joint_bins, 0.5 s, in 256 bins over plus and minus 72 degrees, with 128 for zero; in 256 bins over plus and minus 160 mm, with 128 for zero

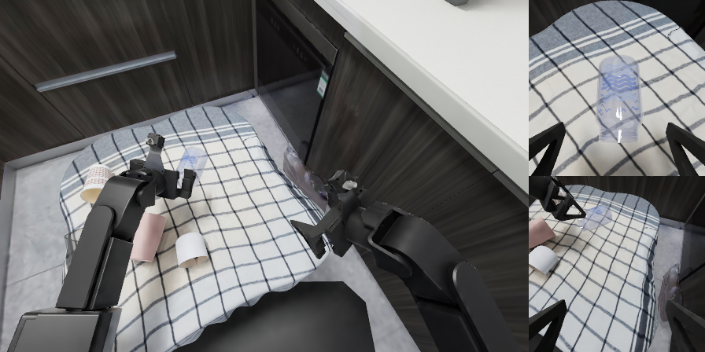R joints 14 16 15 -126 -19 22 54, 391 -71 198, 58 58 -58, 71 -71 0, 99. L joints -3 -16 0 99 16 -10 -51, 527 249 100, 69 -15 -71, -22 -98 -1, 99. Torso joints 160. Base. Camera 218 26 615, 50 -1 -87, -1 -100 0

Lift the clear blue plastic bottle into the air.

128 128 128 128 128 128 128 252 130 130 126 121 125 127 135 252 128 128 128 128
